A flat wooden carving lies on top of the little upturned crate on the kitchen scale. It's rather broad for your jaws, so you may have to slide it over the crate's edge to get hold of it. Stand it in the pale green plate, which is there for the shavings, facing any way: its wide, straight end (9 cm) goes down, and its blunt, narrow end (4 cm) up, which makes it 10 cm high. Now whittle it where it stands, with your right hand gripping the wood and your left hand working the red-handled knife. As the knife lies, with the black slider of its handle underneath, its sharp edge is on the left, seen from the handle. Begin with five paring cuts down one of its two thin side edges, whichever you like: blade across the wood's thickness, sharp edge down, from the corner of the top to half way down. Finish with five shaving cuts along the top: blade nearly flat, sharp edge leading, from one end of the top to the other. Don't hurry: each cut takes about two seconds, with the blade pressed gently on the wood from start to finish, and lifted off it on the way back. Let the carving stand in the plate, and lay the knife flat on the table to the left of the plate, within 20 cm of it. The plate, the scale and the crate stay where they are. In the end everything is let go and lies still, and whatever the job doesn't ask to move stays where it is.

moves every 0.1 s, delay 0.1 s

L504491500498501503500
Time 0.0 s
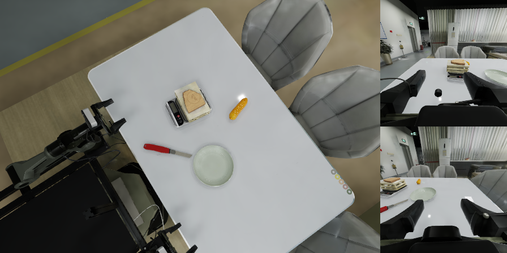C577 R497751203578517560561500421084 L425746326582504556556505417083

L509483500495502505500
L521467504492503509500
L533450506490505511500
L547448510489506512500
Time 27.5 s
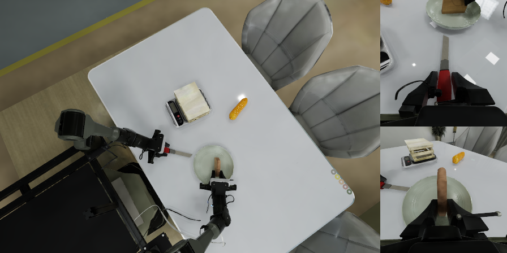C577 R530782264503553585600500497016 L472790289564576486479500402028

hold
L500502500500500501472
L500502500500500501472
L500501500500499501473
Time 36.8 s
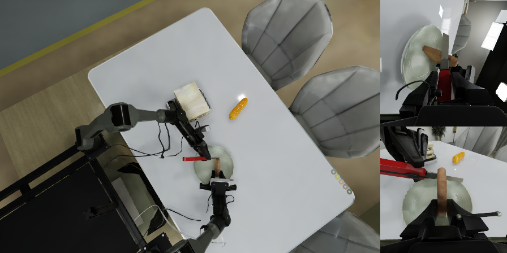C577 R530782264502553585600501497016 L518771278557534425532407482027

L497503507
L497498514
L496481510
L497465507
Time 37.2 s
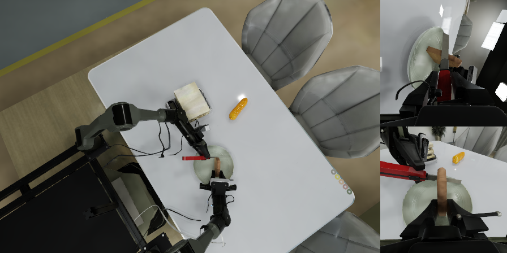C577 R530782264502553585600501497016 L518773280556534425533407482027

L497458496
L498456487
L498470489
L499483492
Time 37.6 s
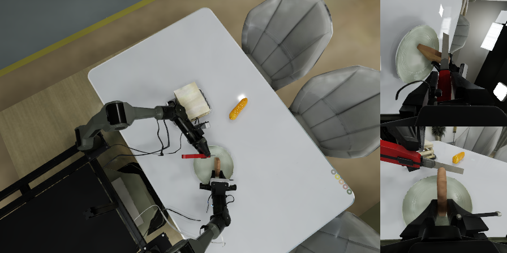C577 R530782264502553585600501497016 L517763279556533424533407483027

L500491498
L501493501
L501493501
L501493501
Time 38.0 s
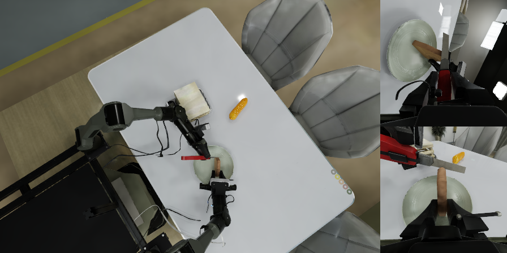C577 R530782264502553585600501497016 L517761278555533424533407483027

L501494501
L501496501
L501498501
hold
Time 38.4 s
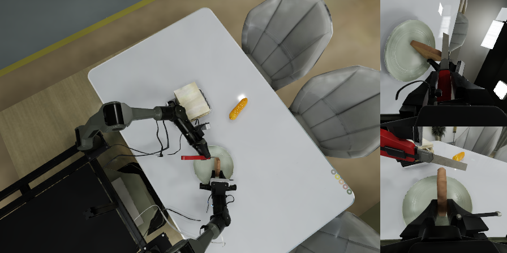C577 R530782264502553585600501497016 L517760278555534424532407482027

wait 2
L501501495
L500501489
L499502486
L499503485
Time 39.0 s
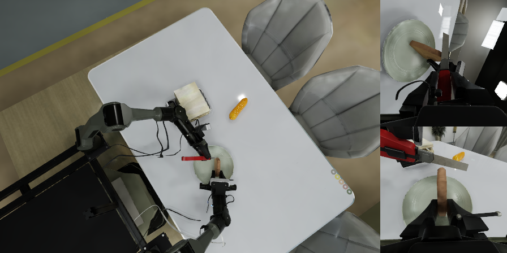C577 R530782264502553585600501497016 L518759276556534424532407481027

L499506492
L499509499
L498510501
L498512502
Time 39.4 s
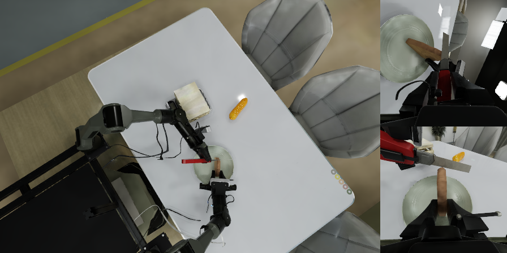C577 R530782264502553585600501497016 L518759274556534424531407481027

L498514502
L498516502
L498517502
L497518502
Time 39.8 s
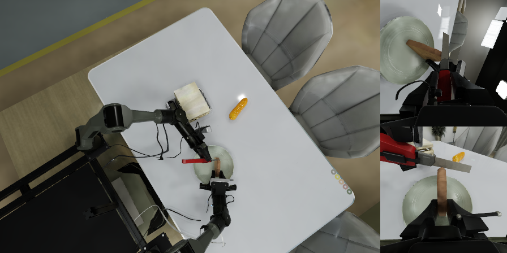C577 R530782264502553585600501497016 L518760275556534425530407481027

L497519502
L496518502
L496518501
L496518501
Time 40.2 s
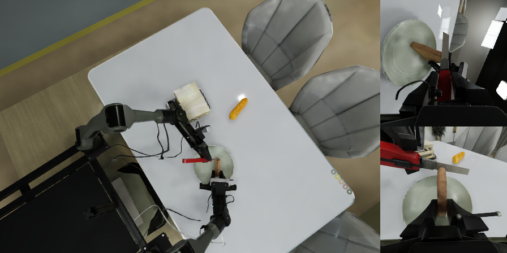C577 R530782264502553585600501497016 L518763276557534425530407481027

L496518500
L496518500
L495517500
L495517501
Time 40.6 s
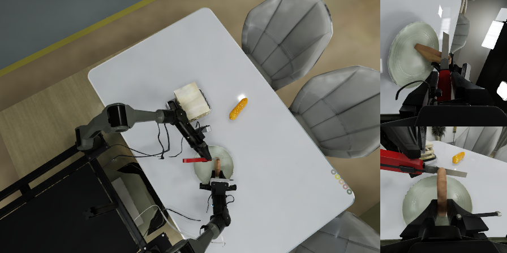C577 R530782264502553585600501497016 L519766276557534425530407481027

L495517501
L495516500498501502490
L495516500498501502490
L495517500498502502490
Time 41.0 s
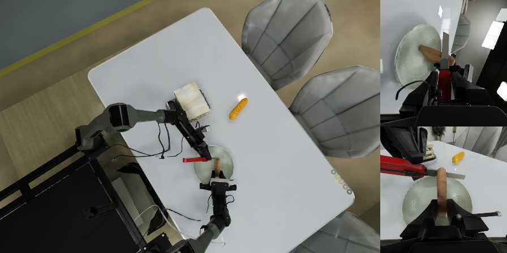C577 R530782264503553585600501496016 L519769277557534425531407481027

L495512506498502502490
L495507511498502502490
L495488508
L495472504
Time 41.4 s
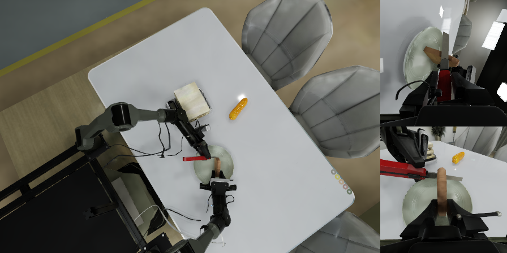C577 R530782264503553585600501496016 L518771279557535425532407481027

L494463491
L494458482
L495473481
L496490482
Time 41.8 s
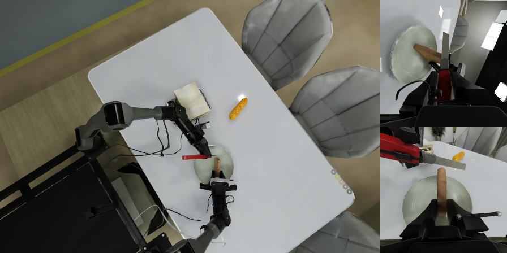C577 R530782264503553585600501496016 L518760278557534425532407482027

L498504485
L499510488
L499511493
L499512498
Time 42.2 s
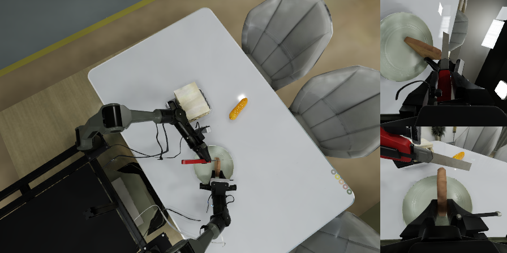C577 R530782264503553585600501496016 L518758274555534424531407481027

L499513501
L499515503
L499516504
L498518503
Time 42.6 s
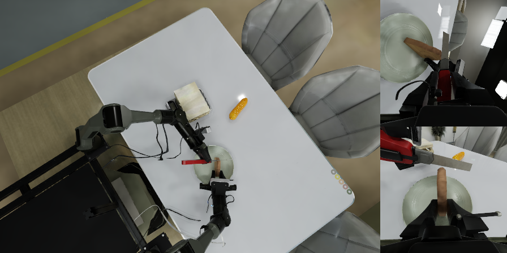C577 R530782264503553585600501496016 L518759274556534424530407481027

L498518503
L497519502
L497519502
L497519501
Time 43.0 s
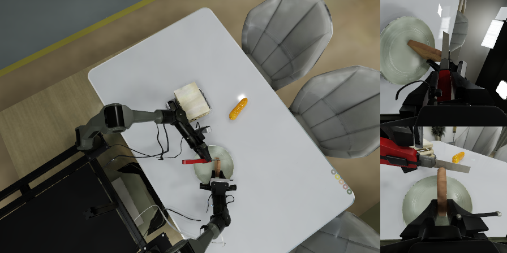C577 R530782264503553585600501496016 L518761275556534425530407481027

L496519501
L496519501
L495519501
L495520500498501502490
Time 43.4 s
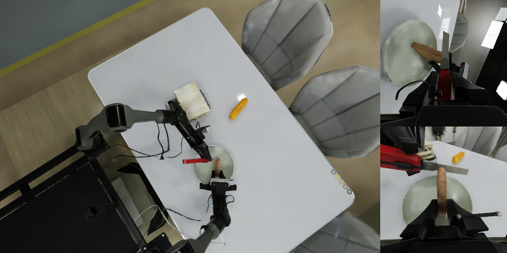C577 R530782264503553585600501496016 L519764276557534425530407481027

L495519500
L496517500
L495517500498501502490
L495517500498502502490
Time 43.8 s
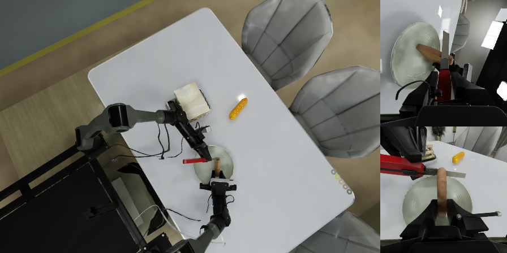C577 R530782264503553585600501496016 L519767276557534425530407481027

L495517500498502502490
L495517500498502502490
L495510506
L495503512
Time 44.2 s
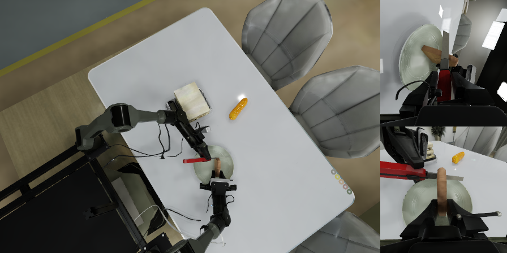C577 R530782264503553585600501496016 L519771277557535425531407481027

L495486510
L495472505
L495466493
L494463484
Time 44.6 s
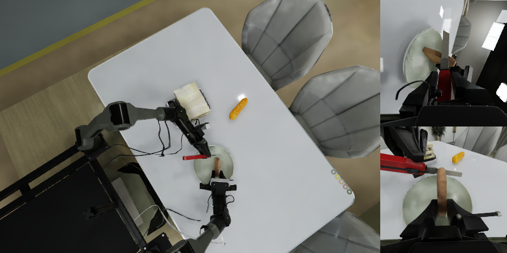C577 R530782264503553585600501496016 L518767280557535425532407481027

L495476486
L496489490
L497499495
L498501497
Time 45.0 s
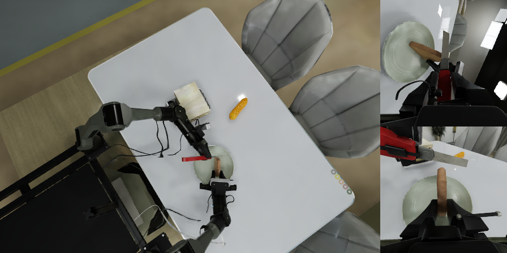C577 R530782264503553585600501496016 L518759278556534425531407482027

L498501498
L498501498
L498501498
L499501498
L499501498
L499501498
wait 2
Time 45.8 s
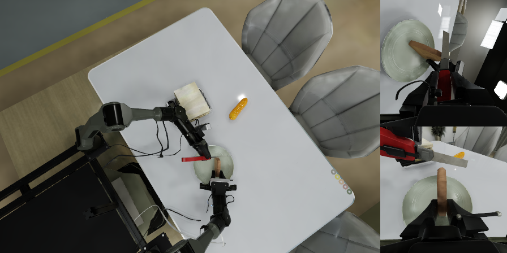C577 R530782264503553585600501496016 L518759277556533424531407482027

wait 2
L499502494
L499504488
L499505486
L501505488
L501506495
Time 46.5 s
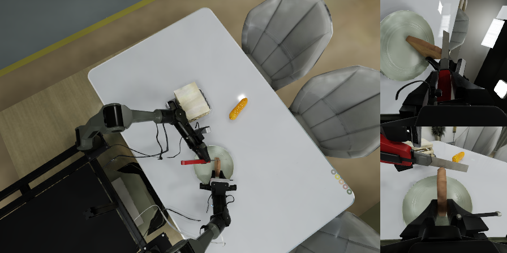C577 R530782264503553585600501496016 L517760274555533423531407482027

L500508497
L499509499
L499510500
L499512501
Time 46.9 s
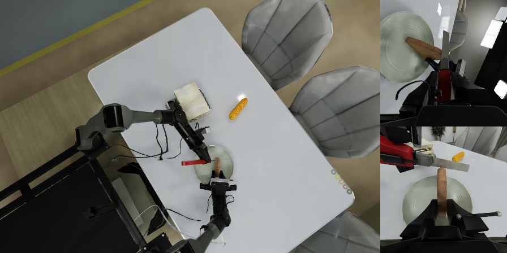C577 R530782264503553585600501496016 L517760274556533424530406482027

L499514502
L499516502
L499517503
L498518502
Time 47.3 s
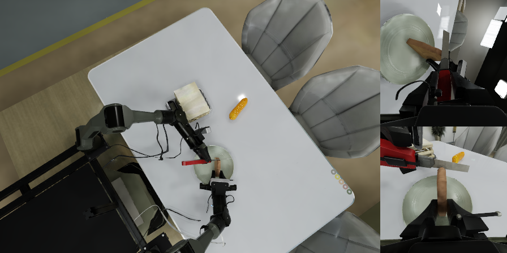C577 R530782264503553585600501496016 L518761274556533424529406482027

L498517502
L497517502
L497517502
L497517501
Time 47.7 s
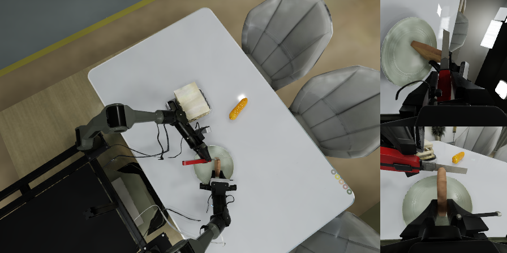C577 R530782264503553585600501496016 L518764275557533424530406482027

L497516501
L497514502
L497514502
L497513502
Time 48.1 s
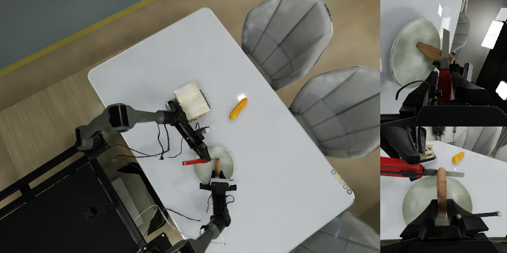C577 R530782264503553585600501496016 L518768276556534425531407481027

L497513502
L497512502
L497512502
L497507507
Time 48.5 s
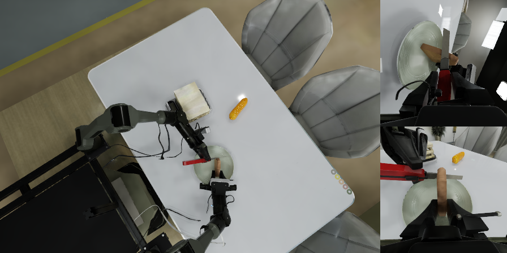C577 R530782264503553585600501496016 L518771276556534425531407481027

L497502512
L496486509
L497470506
L498459495
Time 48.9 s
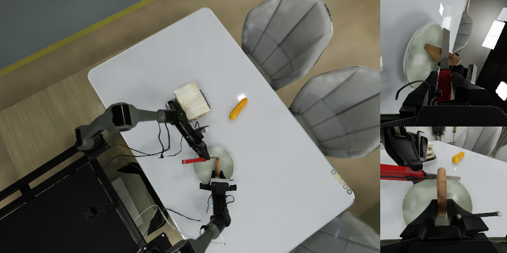C577 R530782264503553585600501496016 L517771278555534424533407482027

L498454486
L499469485
L500487486
L501500490
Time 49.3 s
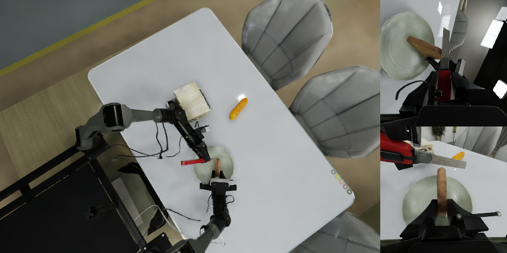C577 R530782264503553585600501496016 L517759274554533423532407483027

L502506492
L502507497
L501508499
L500510500
